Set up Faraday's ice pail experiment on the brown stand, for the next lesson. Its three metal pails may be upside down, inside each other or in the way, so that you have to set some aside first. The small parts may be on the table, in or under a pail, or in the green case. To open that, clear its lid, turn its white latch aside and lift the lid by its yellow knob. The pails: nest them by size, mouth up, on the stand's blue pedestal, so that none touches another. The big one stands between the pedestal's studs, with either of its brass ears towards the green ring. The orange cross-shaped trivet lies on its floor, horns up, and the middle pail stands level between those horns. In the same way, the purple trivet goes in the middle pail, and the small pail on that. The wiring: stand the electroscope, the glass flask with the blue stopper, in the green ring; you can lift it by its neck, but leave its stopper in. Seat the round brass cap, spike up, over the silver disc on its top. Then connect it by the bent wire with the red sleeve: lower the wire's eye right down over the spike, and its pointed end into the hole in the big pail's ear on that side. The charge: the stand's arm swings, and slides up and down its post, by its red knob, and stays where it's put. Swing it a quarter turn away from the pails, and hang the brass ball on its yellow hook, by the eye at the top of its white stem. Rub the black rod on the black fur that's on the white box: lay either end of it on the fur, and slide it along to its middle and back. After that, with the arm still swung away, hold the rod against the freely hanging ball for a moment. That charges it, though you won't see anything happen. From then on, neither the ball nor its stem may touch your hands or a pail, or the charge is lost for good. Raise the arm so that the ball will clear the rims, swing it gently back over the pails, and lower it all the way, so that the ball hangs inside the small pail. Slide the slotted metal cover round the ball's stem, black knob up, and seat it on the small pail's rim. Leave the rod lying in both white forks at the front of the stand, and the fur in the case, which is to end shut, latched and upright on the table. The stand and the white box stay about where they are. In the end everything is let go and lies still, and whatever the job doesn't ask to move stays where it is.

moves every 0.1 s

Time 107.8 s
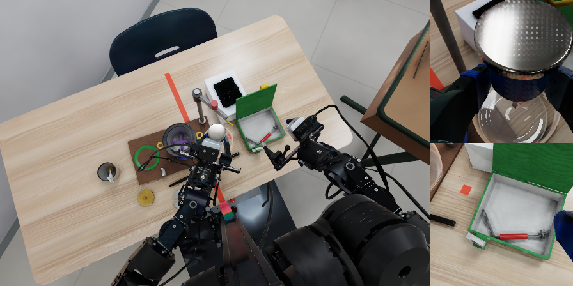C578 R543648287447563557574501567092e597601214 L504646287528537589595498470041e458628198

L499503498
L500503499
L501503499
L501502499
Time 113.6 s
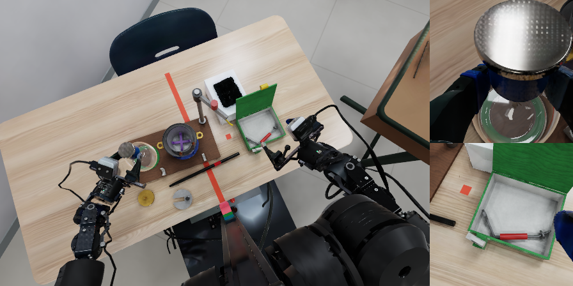C578 R543648287447563557574501567092e597601214 L440661278531539587594498467041e438611191

L503506503
L501505502
L500505501
L500505500
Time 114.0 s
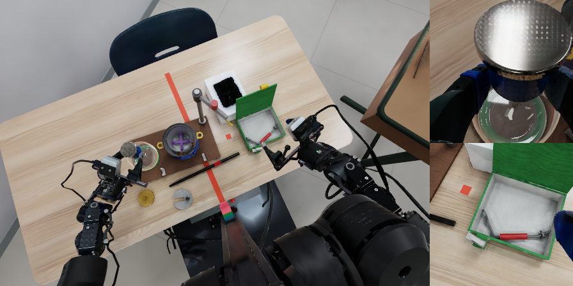C578 R543648287447563557574501567092e597601214 L441664279531539587594499467041e439613192

L500506500e498498504
L501504500e497497503
L499502500
L498501499
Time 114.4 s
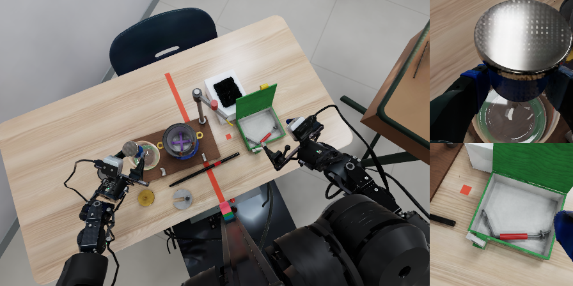C578 R543648287447563557574501567092e597601214 L442664279532538587594498466041e439612193

L498501499
L498502499
L498502498
L499501499
L499501499
L499502498
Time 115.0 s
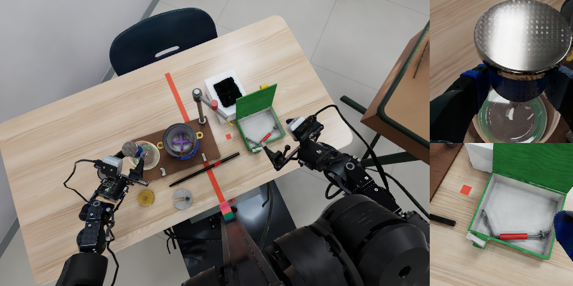C578 R543648287447563557574501567092e597601214 L441664279532538587594498466041e438612193

L499501499
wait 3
L500501499499500500529
L499501500499500500529
L500500500500500500521
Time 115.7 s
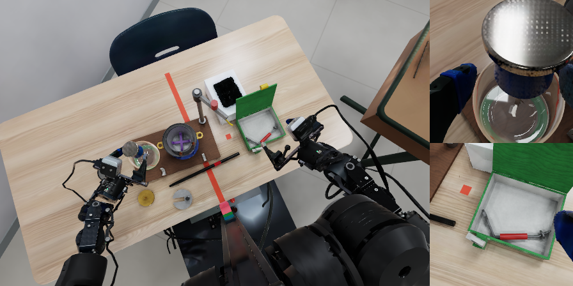C578 R543648287447563557574501567092e597601214 L441665279531539587594498467066e438612193

hold
hold
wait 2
L496494487
L491489474
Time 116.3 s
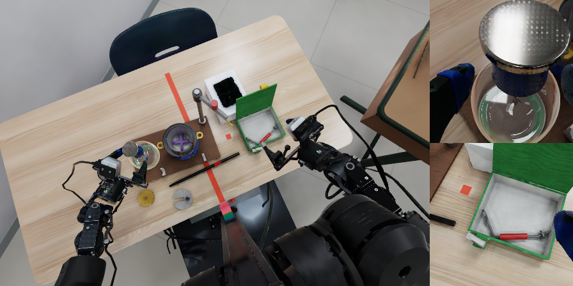C578 R543648287447563557574501567092e597601214 L441663277532537587594498466068e438611192

L490493477
L493503474495500502487
L497506469493501503487
L497508465492501503493
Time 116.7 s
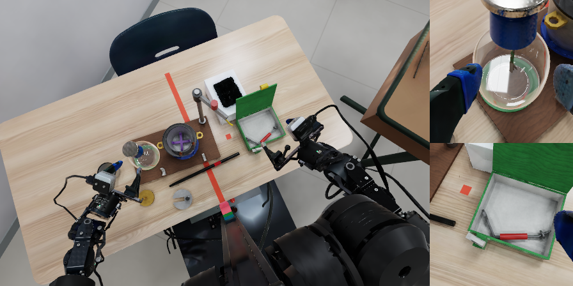C578 R543648287447563557574501567092e597601214 L438663266531543585594499466056e435605185

L498513464491501503480
L500518464490501504481
L502519464489502504490
L503518465489502503487
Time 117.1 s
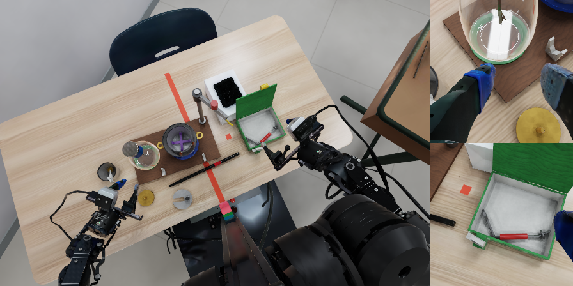C578 R543648287447563557574501567092e597601214 L438668255530553579594499466037e434600181

L502516468490502503488
L502515471492502503494
L501512476493502503500
L502507485495501502500
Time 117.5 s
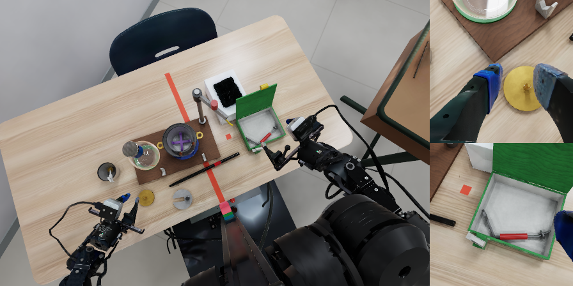C578 R543648287447563557574501567092e597601214 L438674244529563572593498464026e434597179

L502507490497501501500
L502509491497501501500
L502510491497501501500
L502509493
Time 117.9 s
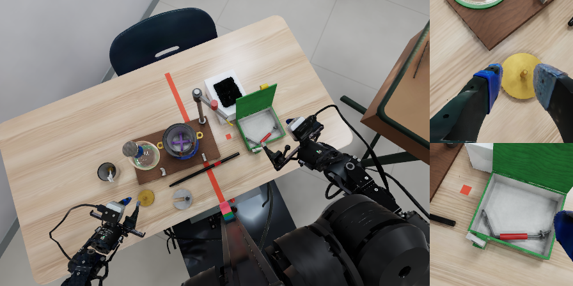C578 R543648287447563557574501567092e597601214 L439676242529566570593499463026e434596179

L503508494498500501500
L503508494497500501500
L503507494
L503507494498501500500
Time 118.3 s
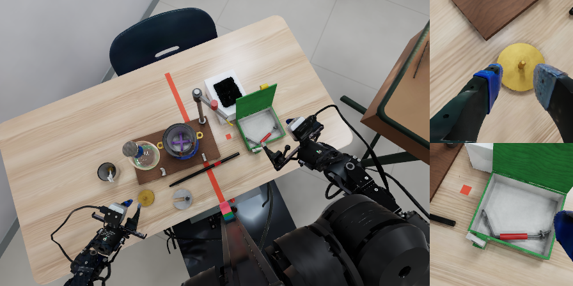C578 R543648287447563557574501567092e597601214 L439679239528568568593499463026e434597179

L503505496
L502503497
L502502499
L502502498
L502502499
L502501499
hold
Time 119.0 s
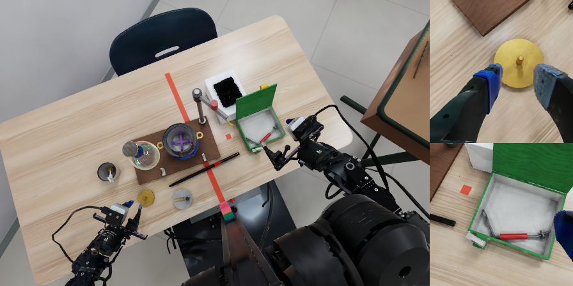C578 R543648287447563557574501567092e597601214 L439679239528569567593499463026e435598179

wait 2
L504511504
L509522509
L510523513
L508517514
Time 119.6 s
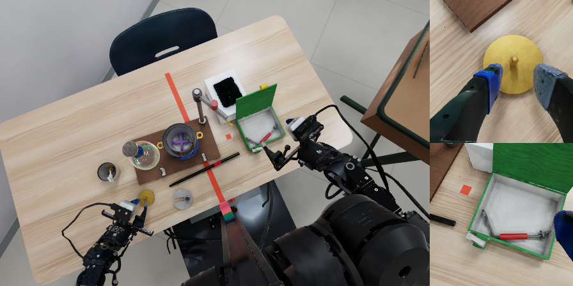C578 R543648287447563557574501567092e597601214 L442687240528570566593498463026e437605181

L503511511
L502508508
L501503506
L501500504
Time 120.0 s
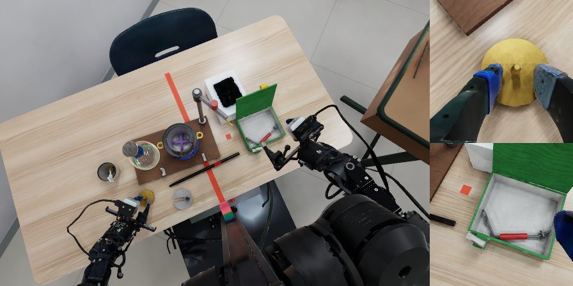C578 R543648287447563557574501567092e597601214 L443690242528570566593498463026e439608182

L500499503501500500473
L500499502501500500473
L500499502501500500488
L500499502501500500494
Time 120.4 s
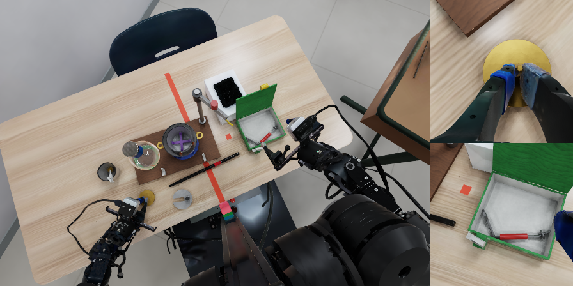C578 R543648287447563557574501567092e597601214 L443690242528569566593498463006e439608182

L500499502500500500494
L499499501500500500494
L499492501
L499486500
L499475499
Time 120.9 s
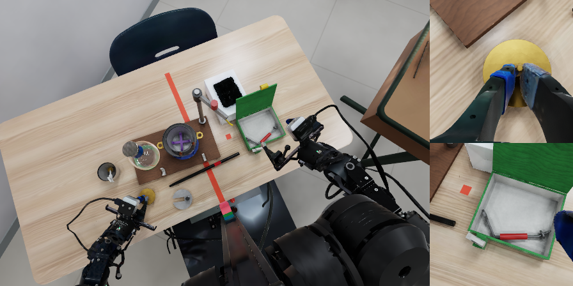C578 R543648287447563557574501567092e597601214 L444687243529569567593498462006e438606182

L496468498
L496478498
L495492497
L498499497
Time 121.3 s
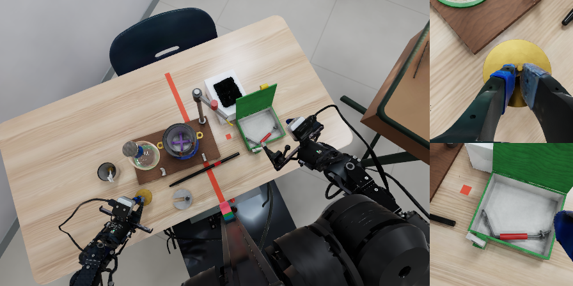C578 R543648287447563557574501567092e597601214 L443680243529569566592498462006e435600180

L498500498
L498500499
hold
hold
hold
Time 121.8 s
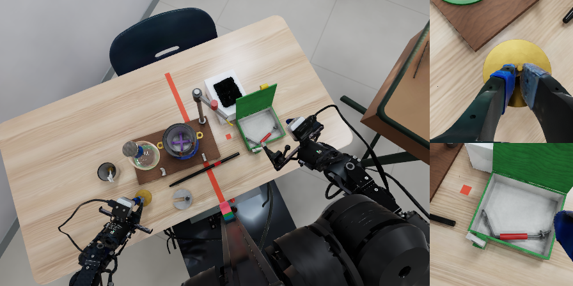C578 R543648287447563557574501567092e597601214 L443680243528569566593498462006e435599179

hold
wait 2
L501481512
L501462523500498499494
L499449531
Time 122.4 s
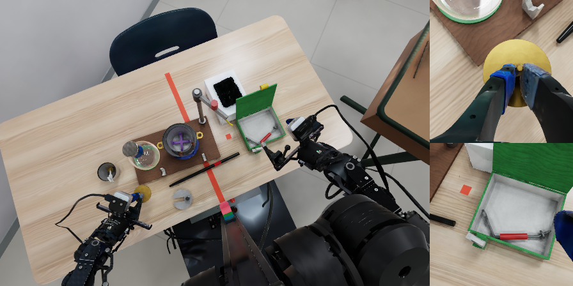C578 R543648287447563557574501567092e597601214 L444672248528570566593496465006e433595179

L498449530501499501494
L499450530
L500450531501499501494
L498451534
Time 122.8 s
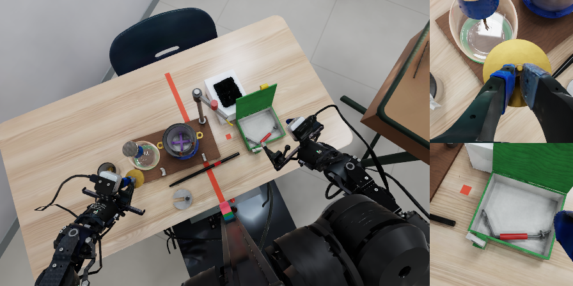C578 R543648287447563557574501567092e597601214 L443653259526571565594495468006e431588180

L498452537
L496468537502502501494
L497484534502504500494
L497493530502503499494
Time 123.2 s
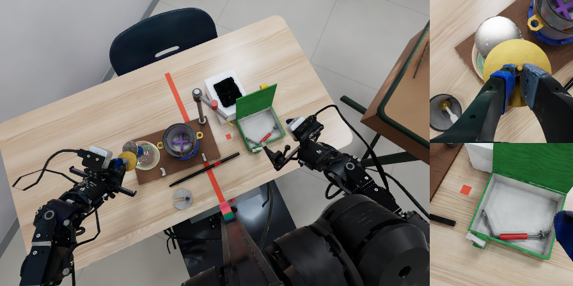C578 R543648287447563557574501567092e597601214 L441644270526573563594496465006e430593185

L497493526503502499494
L499495519502502499494
L501501511
L501506507
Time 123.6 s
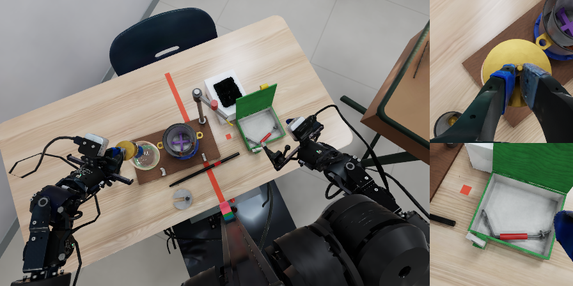C578 R543648287447563557574501567092e597601214 L440643276528572564593496464006e431598189

L502509504
L502508503
L502507503
L502508502
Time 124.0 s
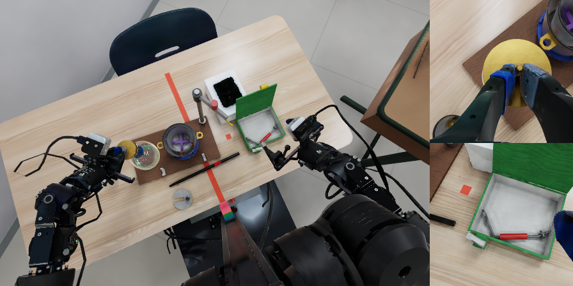C578 R543648287447563557574501567092e597601214 L440646277528572564593496464006e431599191

L502507502
L502504501
L502502501
L503501501
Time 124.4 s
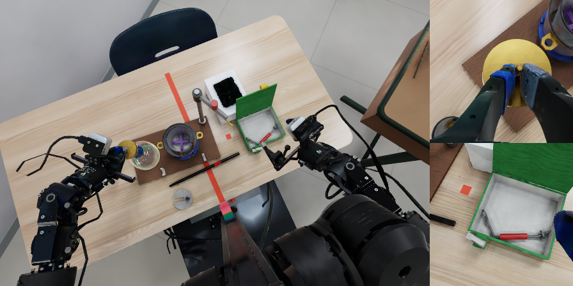C578 R543648287447563557574501567092e597601214 L440647277528571564593496464006e431600191

L503501501
L502501501
L502502500
hold
hold
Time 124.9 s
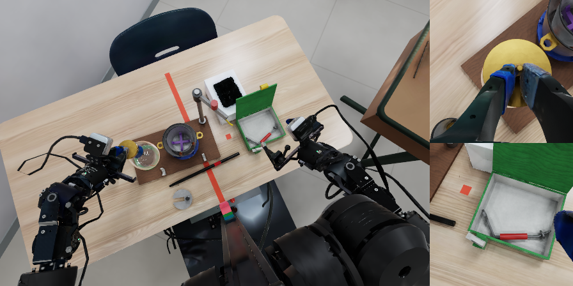C578 R543648287447563557574501567092e597601214 L440648277528571564593496463006e432601191

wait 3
L501502501499501501494
L501505502498501503494
L501503502
L500500502
